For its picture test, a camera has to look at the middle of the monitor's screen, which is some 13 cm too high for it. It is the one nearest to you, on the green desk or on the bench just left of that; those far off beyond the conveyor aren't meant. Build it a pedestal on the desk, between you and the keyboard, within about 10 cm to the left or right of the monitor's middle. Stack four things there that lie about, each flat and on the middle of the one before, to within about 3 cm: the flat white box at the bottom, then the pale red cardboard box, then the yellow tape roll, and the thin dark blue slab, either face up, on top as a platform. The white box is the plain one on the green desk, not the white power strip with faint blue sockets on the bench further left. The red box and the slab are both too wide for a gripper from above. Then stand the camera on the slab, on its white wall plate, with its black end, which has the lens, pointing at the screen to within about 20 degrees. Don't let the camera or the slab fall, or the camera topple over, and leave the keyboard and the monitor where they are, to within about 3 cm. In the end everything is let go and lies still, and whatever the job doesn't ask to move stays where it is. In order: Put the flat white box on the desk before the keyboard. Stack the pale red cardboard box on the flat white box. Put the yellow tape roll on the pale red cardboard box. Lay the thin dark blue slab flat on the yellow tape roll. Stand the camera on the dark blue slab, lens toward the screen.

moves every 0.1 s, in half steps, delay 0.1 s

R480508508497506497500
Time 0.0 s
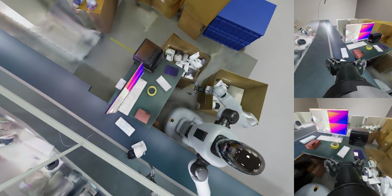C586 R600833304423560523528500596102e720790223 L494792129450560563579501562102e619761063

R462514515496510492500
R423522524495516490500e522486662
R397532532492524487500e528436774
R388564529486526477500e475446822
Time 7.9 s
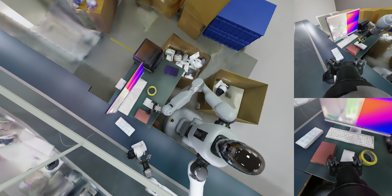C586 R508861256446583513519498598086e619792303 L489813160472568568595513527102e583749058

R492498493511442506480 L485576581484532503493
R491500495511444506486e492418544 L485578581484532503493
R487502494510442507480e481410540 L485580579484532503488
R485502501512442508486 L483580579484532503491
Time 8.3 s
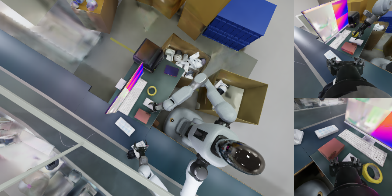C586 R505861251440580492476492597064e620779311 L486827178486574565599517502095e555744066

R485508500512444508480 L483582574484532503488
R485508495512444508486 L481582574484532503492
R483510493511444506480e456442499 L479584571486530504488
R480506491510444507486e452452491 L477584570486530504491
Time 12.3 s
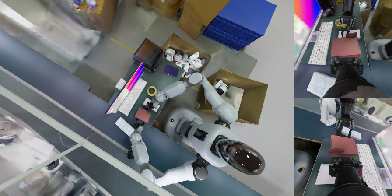C586 R500864247453578459416474547021e607761311 L486862222508588547587517453067e507734127

R574488564496502501500e595504543 L585484609505508497500
R572494563493504502500 L581490608505508497500
R567498553 L573500599504506499500
R564504550496500501500 L568500595504506499500
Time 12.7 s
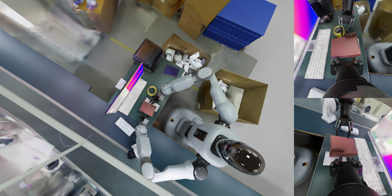C586 R513863265451578461418473550021e623759319 L500861240510588547585517451067e505734138

R543512524e548512509 L551506569505504497500
R526518504e527520502 L532512550
R508506482494496500500 L514508528e500504525
R502496480 L511492525e501494517
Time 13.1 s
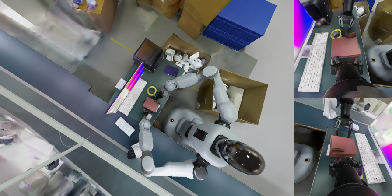C586 R521867274451578462418474551021e632760321 L507865249511588547585516449067e505737147

R495490475 L504486520
R495490475 L507486519
R495490475 L507488517
R495490475 L507488517
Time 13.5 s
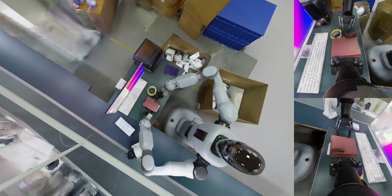C586 R521867274452579461418474551021e632760321 L507865250511588547585517449067e505737148

R496490473 L509488518
R496490473 L509488518
R496498473 L510496516
R497508472 L510506514
R497514470 L511512512
R500516468 L508512513e502500521
R501506471 L507500517e502494520
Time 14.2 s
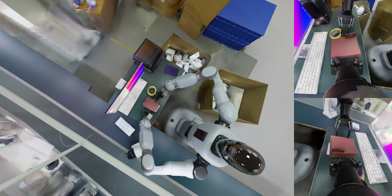C586 R521870274451578461418474551021e632761321 L508868249511588547585516450067e505738149

R500498473 L505492516
R498494472 L505488518
R498494472 L507488517
R498494474 L507488517
R498494474 L507488517
R498494472 L507488517
R498494472 L507488517
R508494488 L495488496
R518494504 L482488477
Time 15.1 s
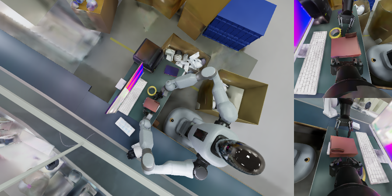C586 R521871273451578461418474551021e632762321 L507869249511587547584517449067e505737150

R524484524494500498500 L466476447502500507500
R521476547494506494500 L460470422500498513500
R502456551487514487500 L461450406502496520507
R489442549482518484500 L464438396502494526507
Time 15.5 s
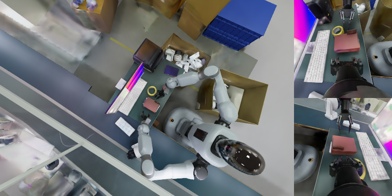C586 R526867277454578457418481553021e635760322 L499863238504587549583524450067e506731138

R480466550484518484517e496504499 L468430391504494527511
R480498550486518485517e485520493 L473432395504496527507
R489522534487514487520 L467434393504494527509
R491524527492508493512 L468430395504496527506e572494355
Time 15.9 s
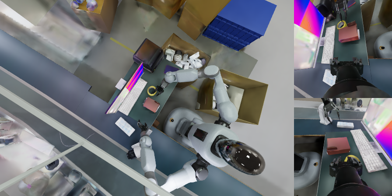C586 R523862286458577453423497564036e634760322 L489849215483584551578543455079e514722113

R495514515495504496507 L465430394504494527509e587518347
R498506506 L466432397505494525506
L465432399505494525509
L473436420507496523506
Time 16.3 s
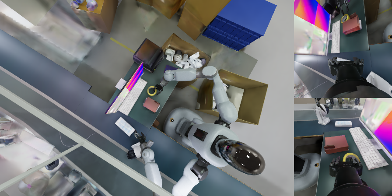C586 R522864289458577452424500565045e632762321 L479835192465578552569559458088e533729083

L484458451508496515500e646714417
L467450418508490521507e651654454
L460440390505490529506
L473452374503488528507
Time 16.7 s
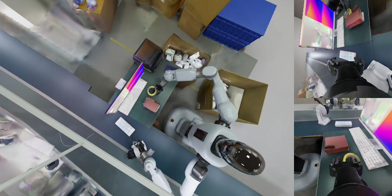C586 R522864289458577451424500566045e632762321 L474825176451569553559571462096e564763065

L480458372502486532500
L490474367502484532500
L499482365502482532500
L505492361502480532500
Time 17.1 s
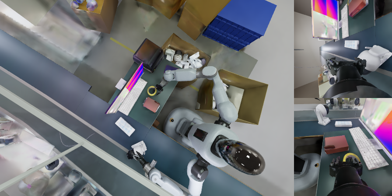C586 R522864288458577451425501566045e632762321 L470817150432554549544584468101e597774064

L511498361503482530500
L512506357501480530500e611498533
L509508354501478530500e591500536
L508538383501484523500
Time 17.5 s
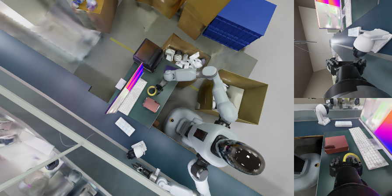C586 R522865288458577451425501566045e632762321 L471815123415534540526593475101e621777070

L508566404500486519500
L503604451501492509500
L500632481
L485612520501508498500
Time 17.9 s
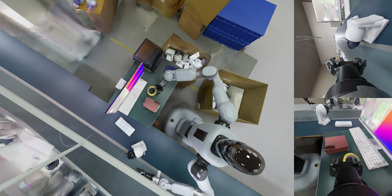C586 R522865288458577451425501566045e632762321 L472829109409523534516596476101e627783075

L475586540499516497500
L473546540498516499500
L482528530499512497500e456504486
L489510513500506500500e476498490
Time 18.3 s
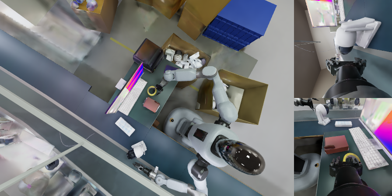C586 R522865288458577451425501566045e632762321 L468844116413524542514596475101e617789075

L496504505
L502504501
L500502500
hold
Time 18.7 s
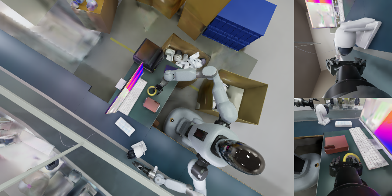C586 R522865288458577451425501566045e632763321 L467845117414524544514596475101e615789074

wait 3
R500522500
R499544502
R502556501
R504554501
R504544501
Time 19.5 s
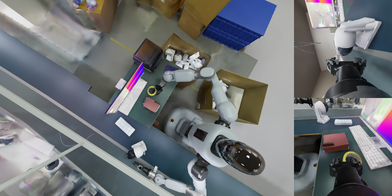C586 R522872288458577451425500566045e629766319 L467845117414524544514596474101e615789074

R504538501
R501524503502500501460
R502512501502500501460e503512497
R502502501500500500465
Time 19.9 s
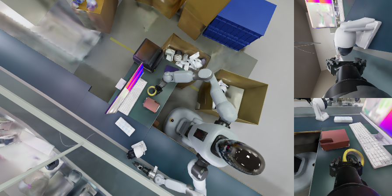C586 R522878289458577452425500566028e628769318 L467845117414524544514596474101e615789074

R503502499498500499481
R504502499500500500481
R503502499500498500481
R503502499
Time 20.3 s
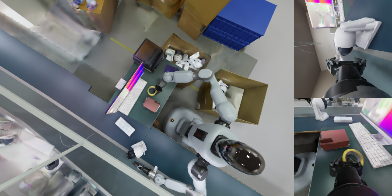C586 R522878289457577452425500566020e628770318 L467845117414524544514596474101e615789074

hold
hold
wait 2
R503482499
R503462497
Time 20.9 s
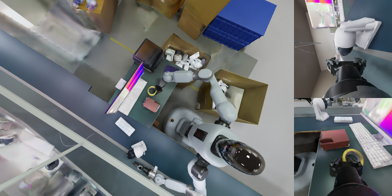C586 R522878289458577452424500566020e628769318 L467845117414524544514596474101e615789074

R497420497
R490390497
R484376491
R487380483e537468514
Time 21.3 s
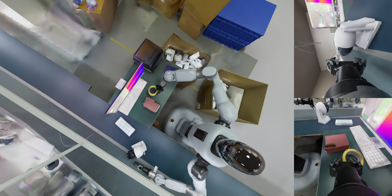C586 R524864288459578452425501566020e633763321 L467845117414524544514596474101e615789074

R487408454e527488507
R485434428
R489464391
R485476377
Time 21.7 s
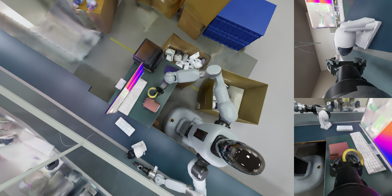C586 R522850278458578453425501566020e637760322 L467845117414524544514596474101e615789074

R486484372
R490490375e475532488
R491506405e477534486
R493520424
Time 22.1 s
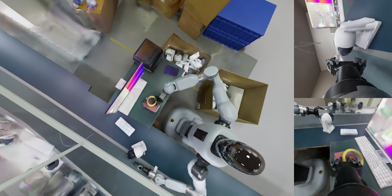C586 R520849256458577452425500566020e633764321 L467845117414524544514596474101e615789074

R494526458
R496524473
R496514492
R496502501
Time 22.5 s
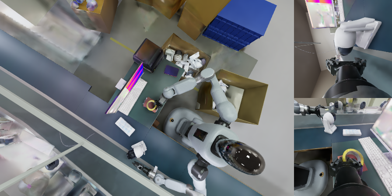C586 R520855247459577451424501565020e630769318 L467845117414524544514596474101e615789074

R493494502
R493494502
R493494502
R493494502
R494494500
R496494501
R497496501
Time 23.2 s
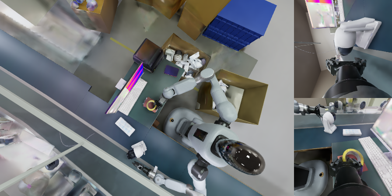C586 R519855247458577451424500565020e629769318 L467845117414524544514596474101e615789074

hold
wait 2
R497510503
R494520506
R497524503
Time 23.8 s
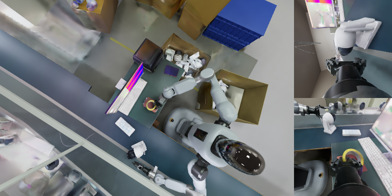C586 R518855248457576451424500566020e629769318 L467845117414524544514596474101e615789074

R503524499
R503516497501500498521
R504512499501500498521e493490502
R505508497501500498518e493488502
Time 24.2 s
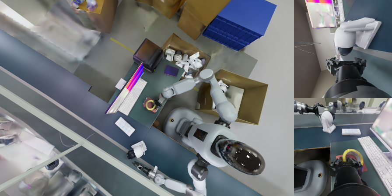C586 R517858248458576452425500566027e628770318 L467845117414524544514596474101e615789074

R504506501501500498507
R504506499
R504506499
R504506499
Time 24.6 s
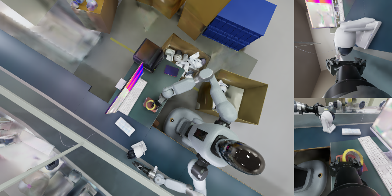C586 R518858248458577452425500566040e627769318 L467845117414524544514596474101e615789074

R503504499
R503504499
hold
hold
R500476500
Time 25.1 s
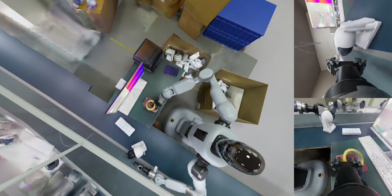C586 R518859248458577452425500566040e627769318 L467845117414524544514596474101e615789074

R500450500
R500432515503498503500
R503432528505498504500
R515462566512496502496
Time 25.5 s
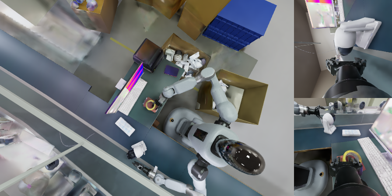C586 R519851250459578452425500566040e629765320 L467845117414524544514596474101e615789074

R523488593517494499500
R529506619521494498492
R532510630523494499494
R533510632523496499491
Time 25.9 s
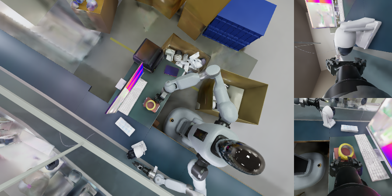C586 R524849268461583460421493561034e635757322 L467845117414524544514596474101e615789074

R534510631521496498494
R534514631521494498491
R533518632523494499494
R534522631523494499492e533504502
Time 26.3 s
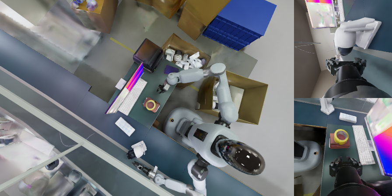C586 R531852294464589473418484555025e642752324 L467845117414524544514596474101e615789074

R536524629521494498494e532512500
R535530627521496500492
R535534627521496498494
R536538625521494498492
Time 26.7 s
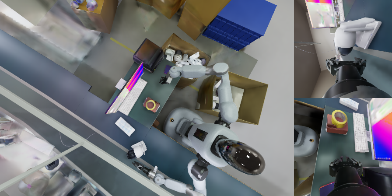C586 R538858320465593486415476547017e647753324 L467845117414524544514596474101e615789074

R536542625521494498495
R538544625522496497495e508522496
R540546624522496497500e506528496
R532542611519496500500
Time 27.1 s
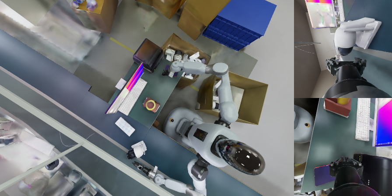C586 R546866345467595499413470539009e648755324 L467845117414524544514596474101e615789074

R530538604519496500500
R524528577515496499493
R520522557511496497493
R509512532506498500500
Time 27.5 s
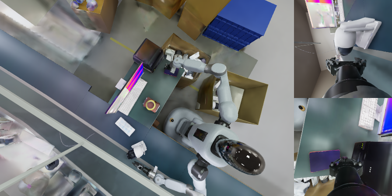C586 R551873364468594510411466532002e647758324 L467845117414524544514596474101e615789074

R505508518
R502504507
hold
hold
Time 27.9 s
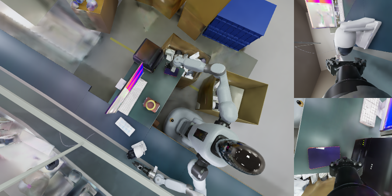C586 R552874367468594512411466531000e646759323 L467845117414524544514596474101e615789074

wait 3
R500520500
R499540497
R501544496
R503536499501498498500
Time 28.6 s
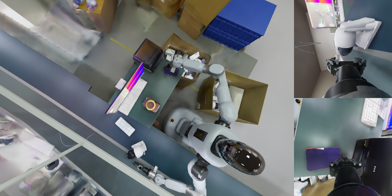C586 R551879367467594511411465531000e644761323 L467845117414524544514596474101e615789074

R506524500
R513518498
R520510496
R528504492
